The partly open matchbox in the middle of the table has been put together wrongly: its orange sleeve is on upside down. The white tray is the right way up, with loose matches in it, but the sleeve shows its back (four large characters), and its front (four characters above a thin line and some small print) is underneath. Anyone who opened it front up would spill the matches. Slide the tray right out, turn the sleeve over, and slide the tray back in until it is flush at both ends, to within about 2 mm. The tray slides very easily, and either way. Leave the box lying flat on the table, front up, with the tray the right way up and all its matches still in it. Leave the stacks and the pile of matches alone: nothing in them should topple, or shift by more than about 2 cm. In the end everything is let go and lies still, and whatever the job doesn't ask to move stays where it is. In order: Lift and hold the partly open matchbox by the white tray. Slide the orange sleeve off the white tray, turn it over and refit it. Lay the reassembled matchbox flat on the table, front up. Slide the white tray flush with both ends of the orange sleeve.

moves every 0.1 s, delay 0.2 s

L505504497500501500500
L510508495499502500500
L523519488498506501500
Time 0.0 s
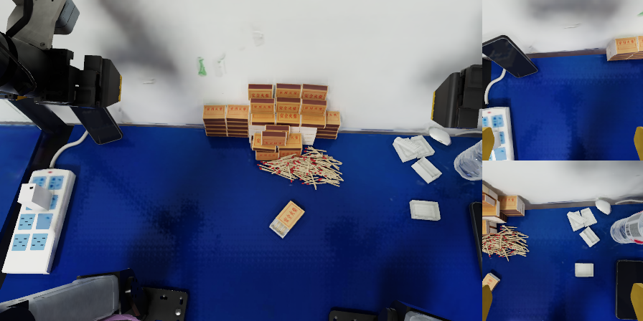C563 R576584307505588547599501488093 L440584323504588548599502488093

L534523482499508501500
L544530475499510502494
L548533474500510503494
L549537475499509503494
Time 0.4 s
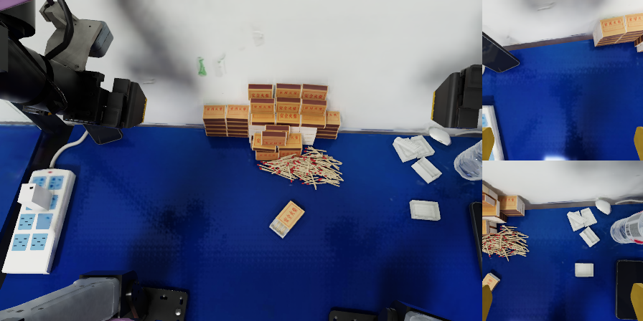C563 R576584307505588547599501488093 L449592318509591542597501478092

L548538477499508502500
L548538479500507502495
L549539480500506502500
L550538480501506501494
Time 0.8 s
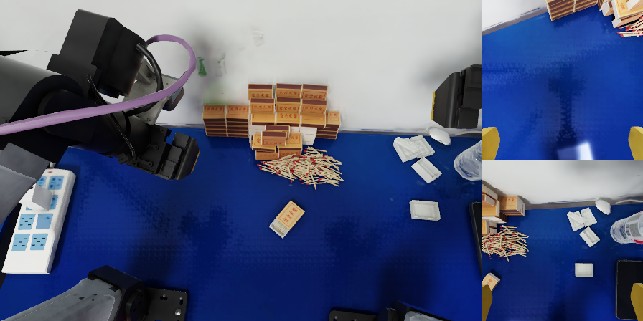C563 R576584307505588547599501488093 L468606307513593533591502459085

L550538481500506500500
L552541482499506501495
L554543482499506501500
L554544481499507500495
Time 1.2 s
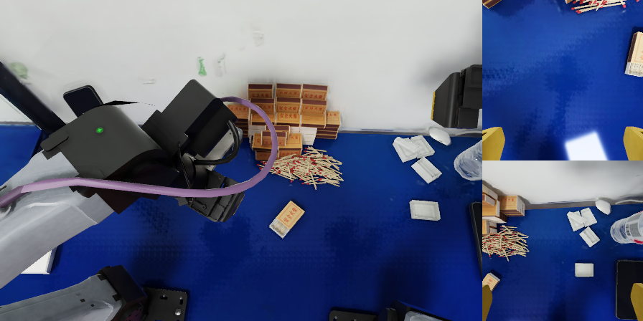C563 R576584307505588547599501488093 L485620296515595527584502445078

L554543481499507500500
L546541486499505499500
L540540489500504499500
L525536495
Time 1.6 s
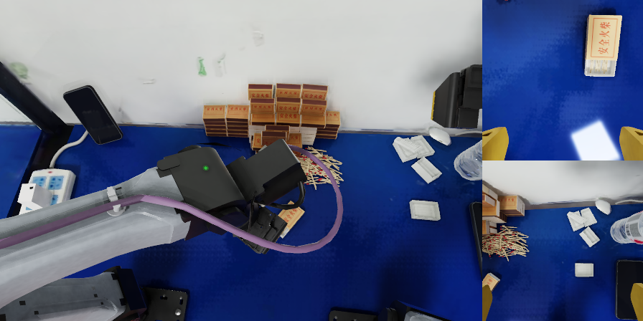C563 R576584307505588547599501488093 L504637287514597519575502434073

L517532497501501498500
L509523501
L505516502
L503509501
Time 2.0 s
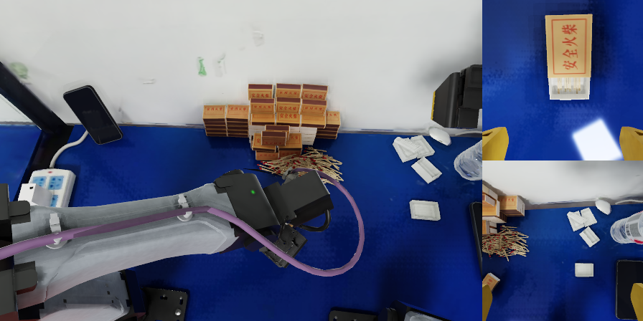C563 R576584307505588547599501488093 L509648285515597518573502432073

L501506500
L499505499
L498505499
L497505498
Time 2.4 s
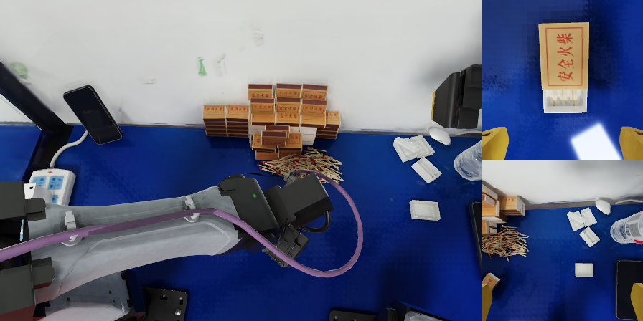C563 R576584307505588547599501488093 L511648285517597519573500432073

L497505498
L497504498
L497504499
L497504499
L497504499
L497504499
L497504499
L497504499
L498506500
L500507501
L503509503
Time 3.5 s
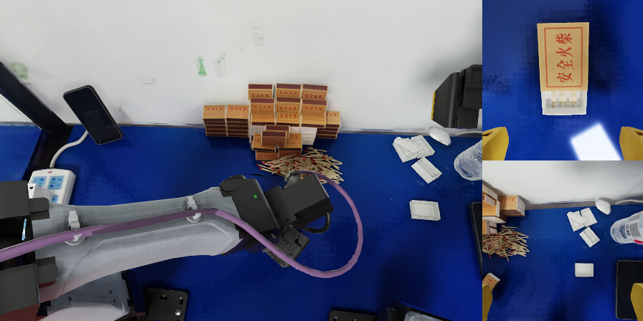C563 R576584307505588547599501488093 L511649285517597519573501432073

L505510505
L506510506
L504506505
L503505504
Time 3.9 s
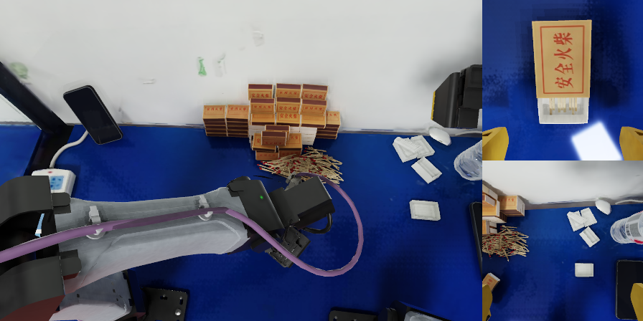C563 R576584307505588547599501488093 L511652286515597518573501432073

L502506503
L501508503
L500508502
L500506502
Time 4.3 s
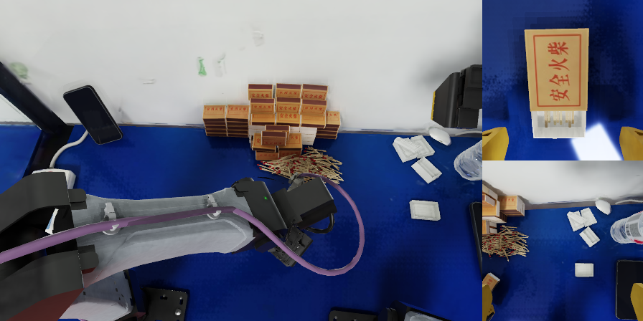C563 R576584307505588547599501488093 L513654286516597519573501432073

L500504502501500500482
L499502503501500500482
L499501503501500500490
L498501502
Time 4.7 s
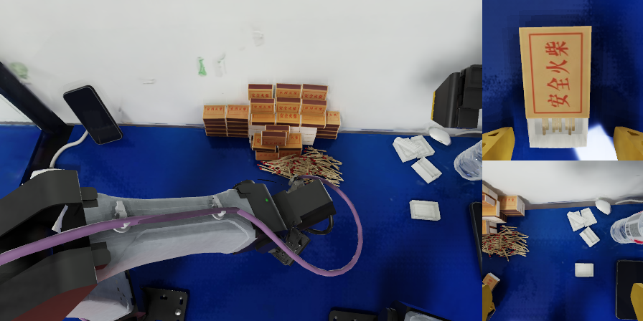C563 R576584307505588547599501488093 L513656286516597519573501432060

L498501502
L498501502
L499500502
L499500502
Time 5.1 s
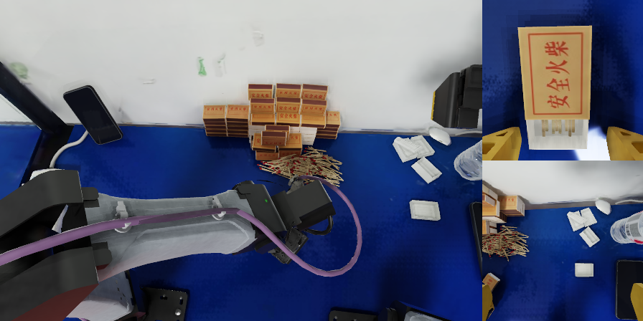C563 R576584307505588547599501488093 L513657286517597519573501432055

L498500502
L498500502
L498500502
L498500502
L498500502
L499500502
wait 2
L499500501500500500495
L499500501500500500495
L499500501500500500493
L500500501500500500493
L500499501500500500493
L500499501500500500493
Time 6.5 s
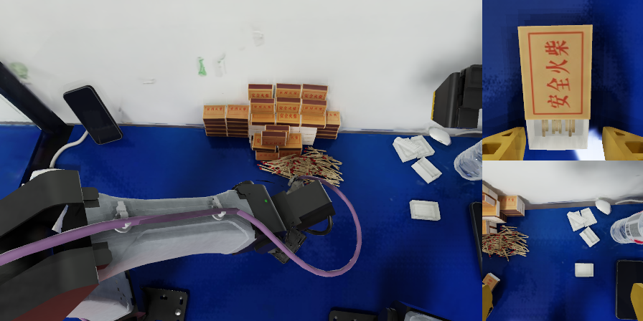C563 R576584307505588547599501488093 L513657286517597519573501432047

L500499501500500500493
L500499501500500500493
L500500501500500500493
L500500501500500500493
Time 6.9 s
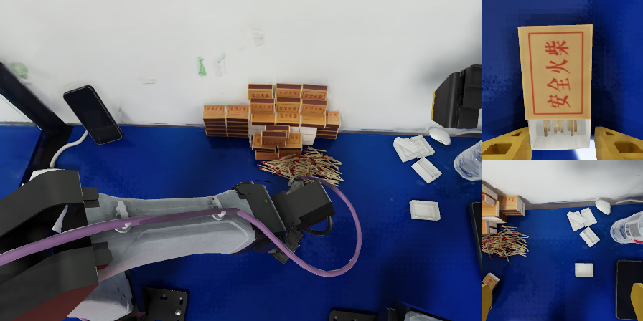C563 R576584307505588547599501488093 L513657286517597519573501432037

L500499501500500500493
L500499501500500500495
L500499501500500500495
L500500501500500500506
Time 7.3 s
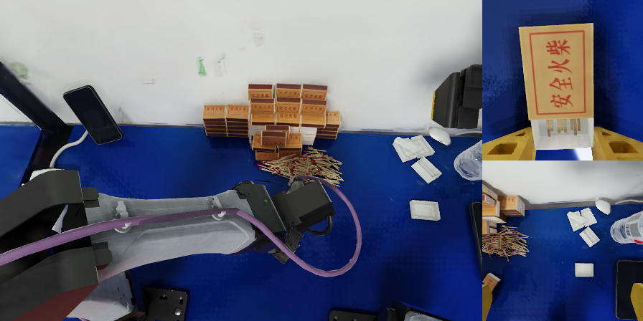C563 R576584307505588547599501488093 L513657286517597519573501432033

hold
hold
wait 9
R494504498500500503500 L500498499502502499500
R489508497499500505500 L501496499503503498500
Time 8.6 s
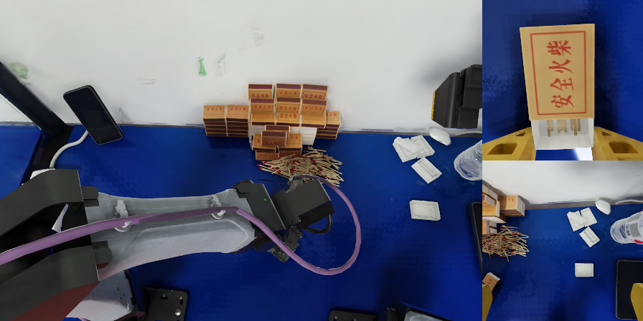C563 R576584307505588547599501488093 L513657287517597519574501432033

R473518492498500512495 L499492500505509495500
R459523489499500519495 L497488501507514491500
R444529484499501526493 L491485504508521488500
R437531483499502531493 L489483507508526484500
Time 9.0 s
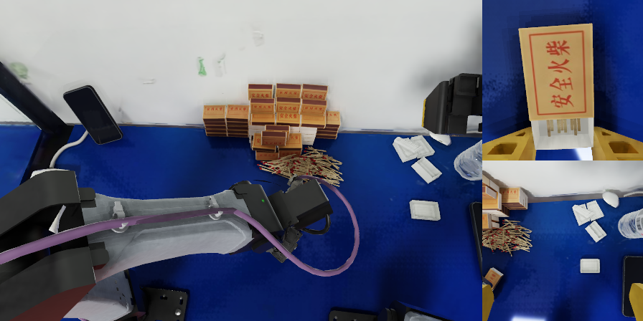C563 R572589306500590543599506488090 L512657287519596520571501429033

R432533484499502534493 L489482509506533482500
R431533485499503536493 L490483508505538481500
R430531487499504536493 L491484507504542480500
R429529488499504537493 L491484503504545480500
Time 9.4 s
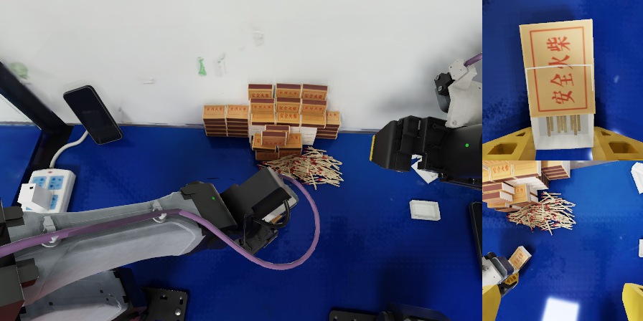C563 R551606298472589537593535487078 L502654292533592520554499416033

R430527490499505538493 L490484501504547479500
R430526491499505538493 L489483499504548478500
R432524494499505538493 L485484496503548479500
R433520496499505537493 L485485494502548480500
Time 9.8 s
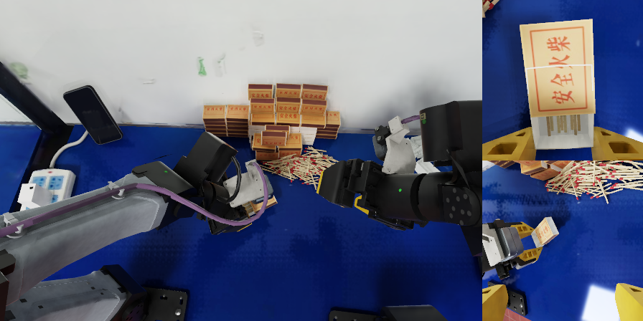C563 R533619291449579533580558484069 L494653298549587510528496404033

R441513503500505533493 L489481495503545479500
R447506509502505529493 L490479494503542479500
R457498517504505522493 L495480488501534482500
R463496521506504516493 L499481485499526485500
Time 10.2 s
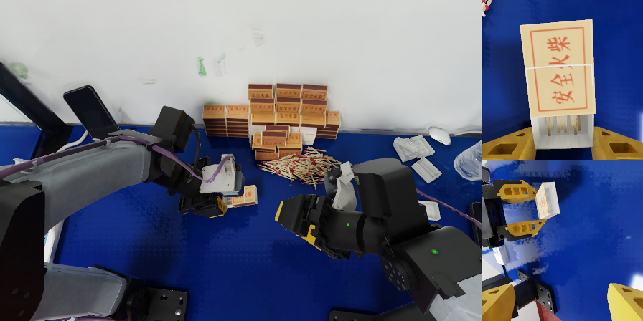C563 R515634285429565529561576478059 L485653303559580492490497401033

R472496522506505511493 L507483480497519488500
R477498521506505508493 L512484479495513490500
R484495517506504506493 L512485482495508492500
R488494515506503505493 L511486486494504493500
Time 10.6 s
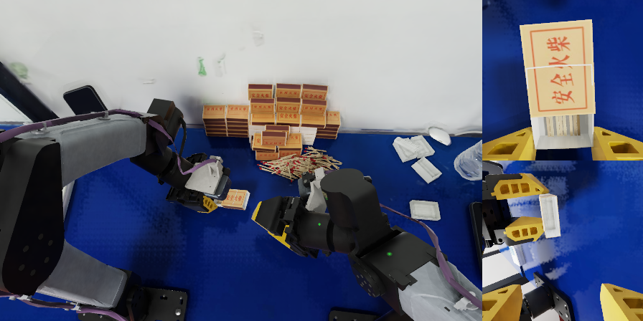C563 R504639288423556529551583476049 L482651303561576480466502406033

R493493511505503504495 L511486488494503493500
R495493507504502503500 L511486489494502493500
R497495504503501502500 L511487489493502494500
R498496502502501502500 L510487489493501494500
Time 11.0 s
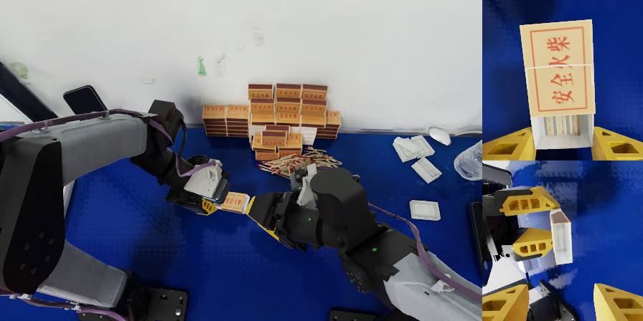C563 R501639291422553532548585477040 L482651302562576478462503407033

R499497502 L510487489493501494500
R499497502 L510487489493501494500
R499498501 L510487489493501494500
R499498501 L510487490493501494500
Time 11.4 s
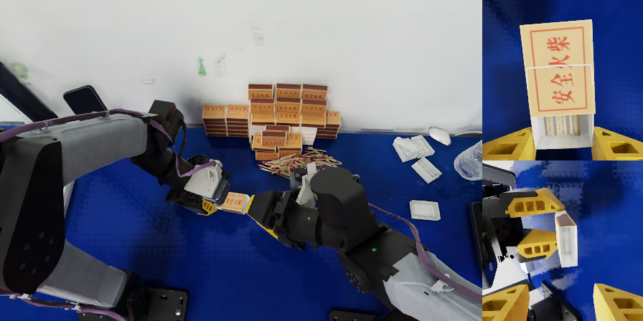C563 R501639292421552533547585478040 L483651302562575478462504408033

R499498501 L509488491494501495500
R499498501 L506491493496500496500
R499498501 L504493494496500497500
R499498501 L504494494496500497500
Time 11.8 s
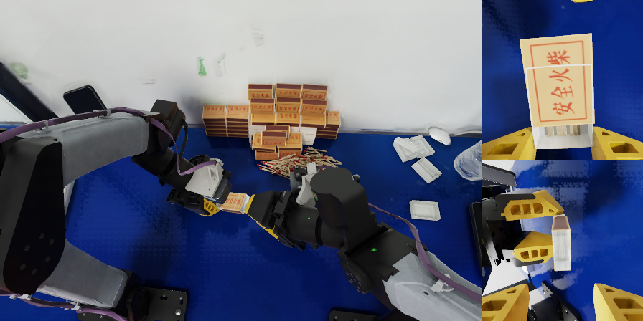C563 R500639292421552533547586478040 L484649301564573475461502408033

R499498501 L503494494496500498500
L503495495497500498500
L503495495497500498500
L503495496497500498500
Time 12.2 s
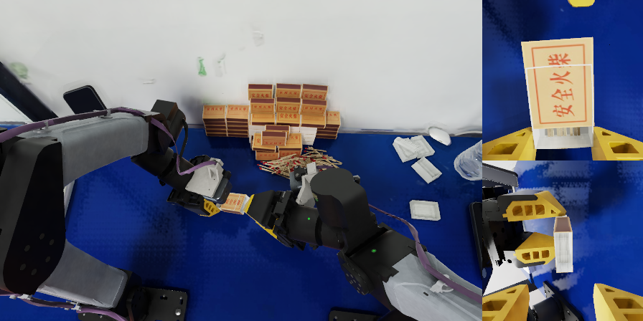C563 R500638292421551534546586479040 L484649300564573475461502408033

L503495495497500498500
L503495495497500498500
L503495496497500498500
L503495496497500498500
L503495496497500498500
L503495496497500498500
L503495496497500498500
L503495496498500498500
L503497497
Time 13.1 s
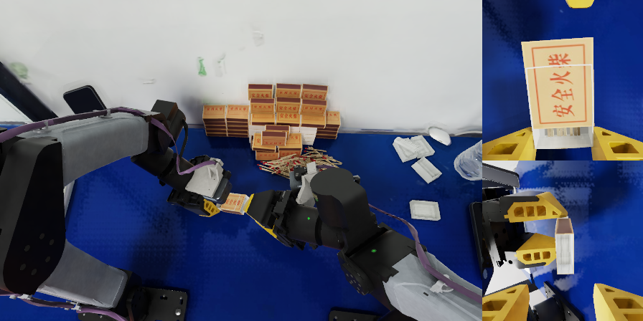C563 R500638292421550534546586479040 L484649300564572474461501408033

L502498498
L501498499
hold
hold
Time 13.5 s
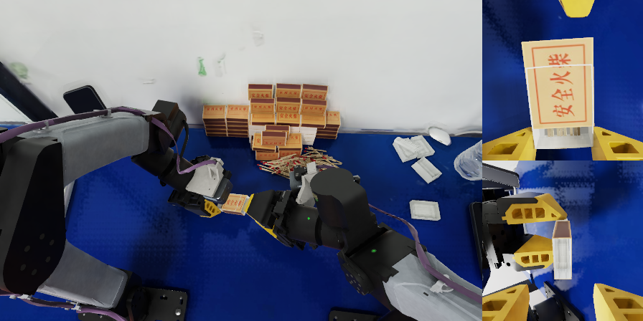C563 R500638292421550534546586479040 L485648299565571473461500408033

L502498498
L503497497500501500500
L507494494500502500500
L509491493501502500500
L511489493502502500500
L511487494503501500500
L510487494502501500500
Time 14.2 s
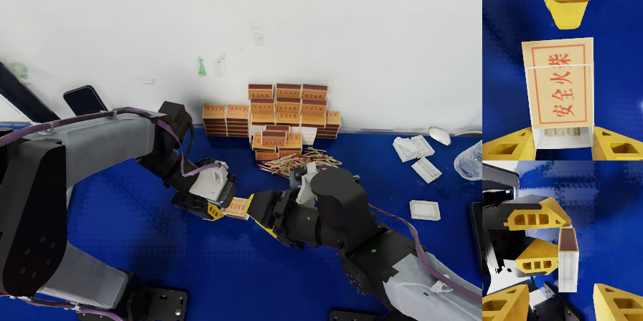C563 R500638292421550534546586479040 L487648297564571470457500410033

L508489495
L506491497501499501500
L505491499
R500500500500500500495 L503492500
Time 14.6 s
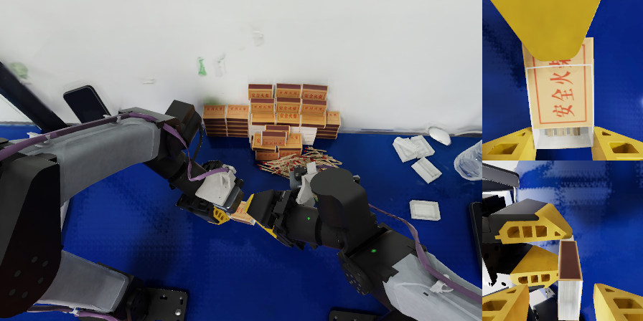C563 R500638292421550534546586479040 L490645295563571469454501411033

R500500500500500500495 L501494502
R500500500500500500493 L500495502
R500500500500500500493 L500495502
R500500500500500500493 L500495502
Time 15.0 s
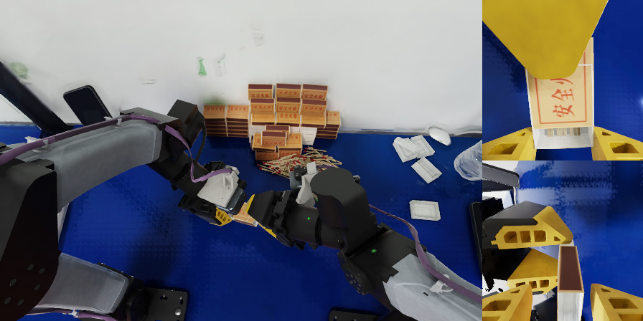C563 R500638292421550534546586479035 L491645294562571468454501411033

R500500500500500500493 L500495502
R500500500500500500493 L500495502
R500500500500500500493 L500495502
R500500500500500500493 L500496502
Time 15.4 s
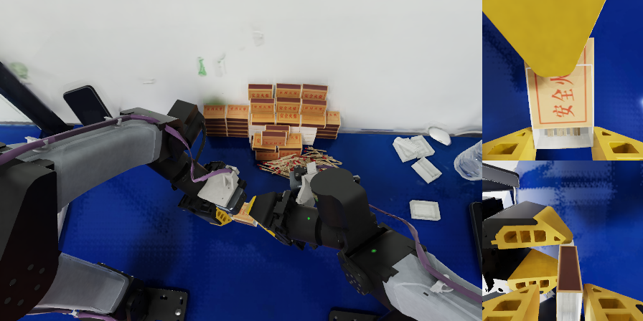C563 R500638292421550534546586479024 L491644294563571469454501411033

R500500500500500500493 L500499502
R500500500500500500493
R500500500500500500494
R500500500500500500494
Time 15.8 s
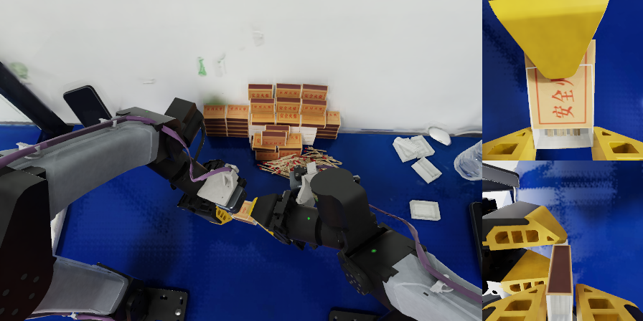C563 R500638292421550534546586479015 L491643294563572470456502410033

R500500500500500500495
R500500500500500500495
R500500500500500500506
hold
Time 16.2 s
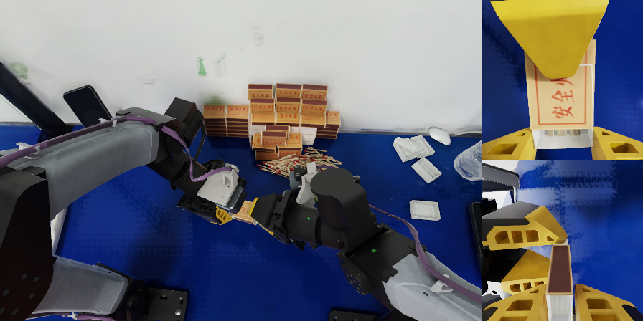C563 R500638292421550534546586479013 L491643294563572470456502410033

L498502502
L497503502
L493505504
L489508506
L485510506
L483513507
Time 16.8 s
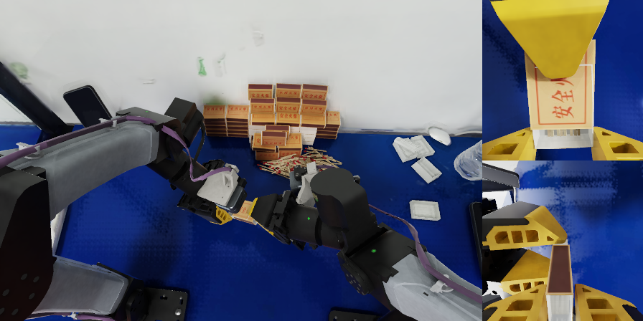C563 R500638292421550534546586479014 L491643295563572470456502410033

L482513506
R501501499 L482513506
R500501498 L486511503
R500501498 L488510502499500499500
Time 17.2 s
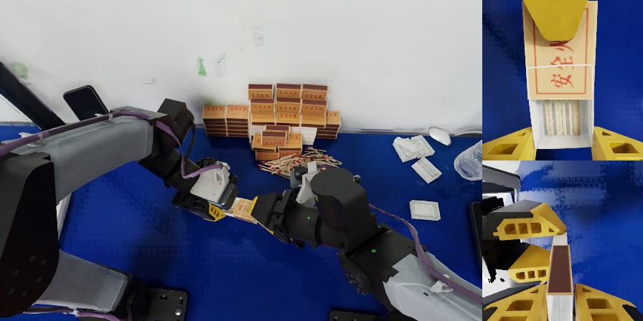C563 R500638293421550535546587479014 L487645297564571471457502410033

R500501498 L489509501497498498500
R501501498 L490508500496498498500
R501502498 L493507499493494495500
R500502498 L495506496491491491500
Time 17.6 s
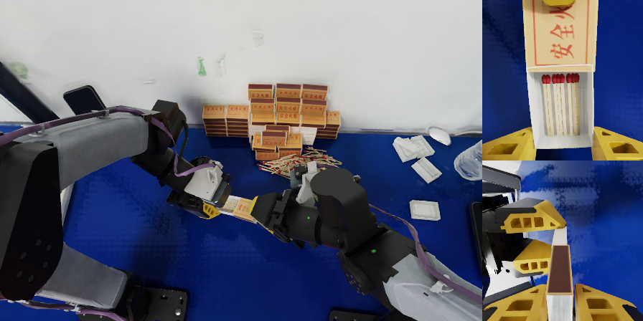C563 R500638293421550535546587479014 L484647299565571472458503409033

R500501498507494496500 L497505495488488488500
R500500499515489493500 L498506492487486487500
R500500499531480486500 L500506492487486487500
R499499499543472481500 L501506494488486487500
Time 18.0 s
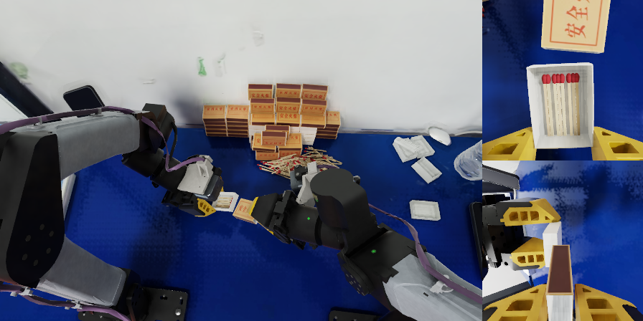C563 R500638292421551535548586483014 L482648300572565475468498405033

R499499500554465477500 L502505496491489490500
R500499500561461474500 L503504495493493492500
R500498500566458472500 L504503494496497495500
R500498500568457471500 L504504494497500497500
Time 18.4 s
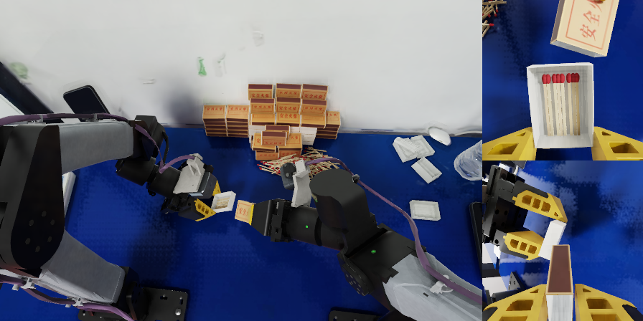C563 R500638292421551535561575525014 L482648299579558477477494403033

R500498500570456470500 L504504493498502498500
R499498500570456470500 L503504493499502499500
R499498500570456470500 L503504493499503499500
R500499501570456470500 L502504494
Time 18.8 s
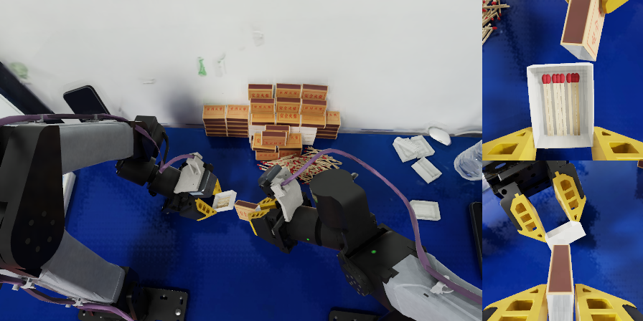C563 R500638292422551535552524582014 L482648299579557478477494403033

R500499501571456470500 L501504495
R500499501571456470500 L500504495
R500498501568458471500 L500504495
R500497501565459473500 L500504496
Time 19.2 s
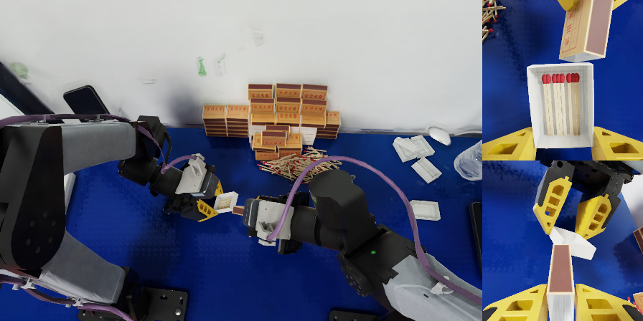C563 R499637291422552535511456589014 L483648299579557477476494403033

R500497501557464477500 L500504496
R500497501549469480500 L500504496
R500498501534479486500 L500504496
R499498501521487492500 L500504495
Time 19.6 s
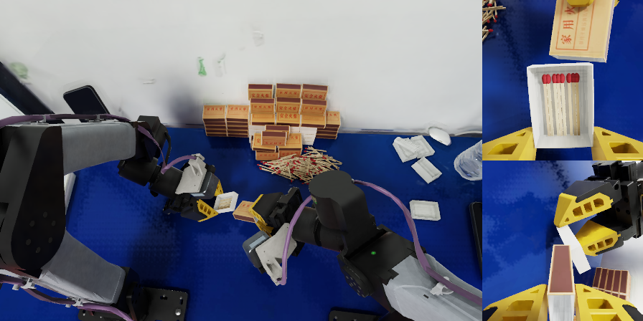C563 R499638291422552535467418547014 L483648299579557477476494403033

R500498501512493496500 L500504496
R500498501507496498500 L500503496
R500498501504497499500 L500503496
R500498501503498500500 L500503496
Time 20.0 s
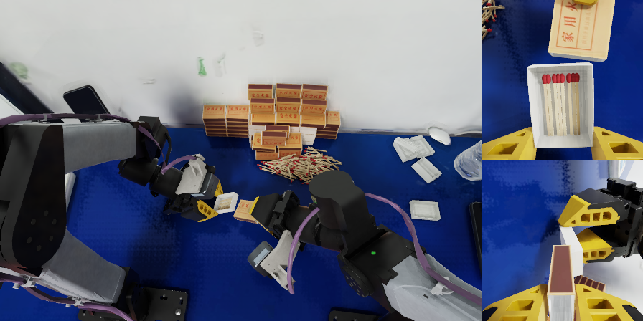C563 R499638291422551536455414525014 L483648298579556476476493403033

R500498501 L500503496
R499498501 L500503496
R499498501 L500503496
R500497501 L500502496
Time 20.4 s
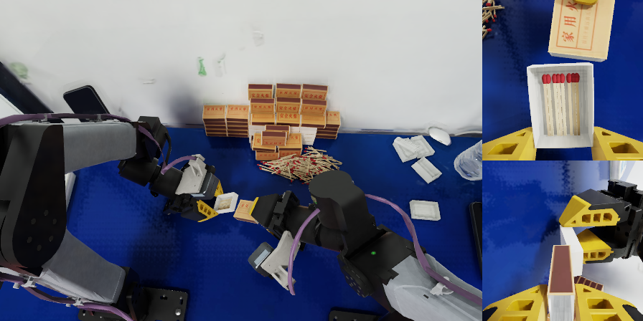C563 R499638291422551536454414523014 L483649298579556476475494403033

R500498501 L500501497
R500497501 L500501497
R499498501 L501501497
R499498501 L500501497
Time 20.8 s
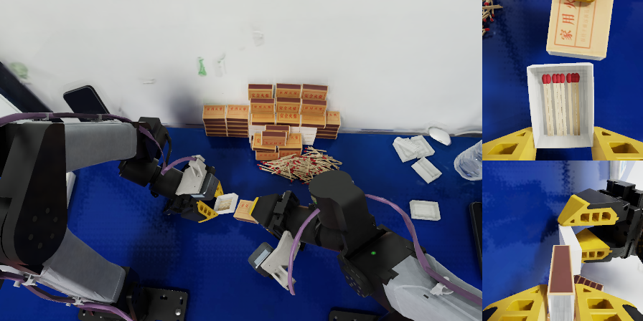C563 R499638291422551536454414523014 L483649298579556476475493403033

R499497501 L500501497
R500497501 L500501497
R500497501 L500501497
R500498501 L500501497
R499498501 L501501498
R499498501
R499498501
R500497501
R500498501
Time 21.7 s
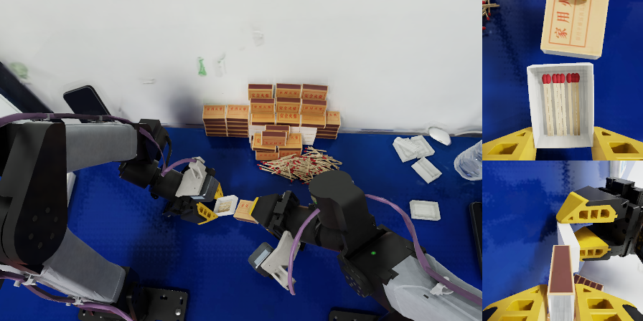C563 R499638291422551536454414523014 L483649297579556475475493404033

R500498501 L502499500500501500500
R499497501 L502499499
R499497501 L503499498500502500500
R499498501 L504499497
R500498501 L504500497500502500500
R500498501 L504500497
R500498501 L503500497500502500500
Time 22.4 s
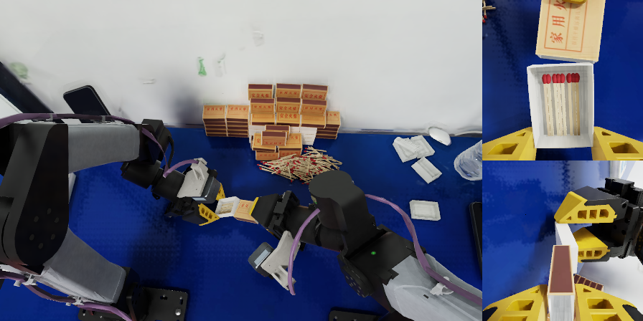C563 R499638291422551536454414523014 L484649296579556473473493404033

R499497501 L502500496
R499497501 L502500495498502500500
R499497500 L503500494
R499497501 L503500493498502500500
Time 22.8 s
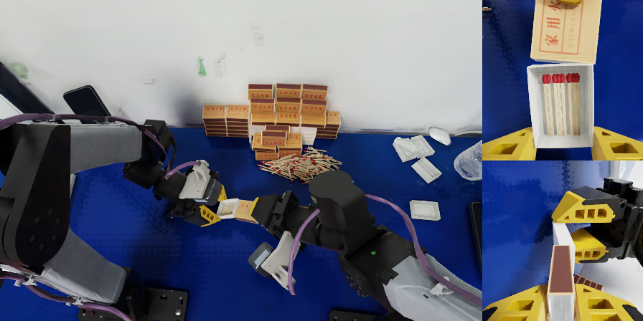C563 R499638291422551536454414522014 L484650296578556473471493404033

R499497501 L503499492
R499497501 L503499492498502500500
R499497501 L503498492497502500500
R499496502 L502498493497501500500
